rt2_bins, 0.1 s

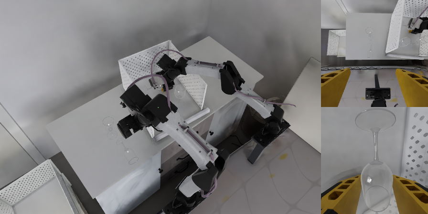R 581 -30 62, 48 15 -87, 88 -16 45, 57. L 278 320 362, 50 -1 -86, -1 -100 1, 94. Camera -193 575 1169, 47 -37 -80, -61 -79 0

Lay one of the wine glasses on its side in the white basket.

0 128 128 128 128 128 128 113 128 128 128 128 128 128 0
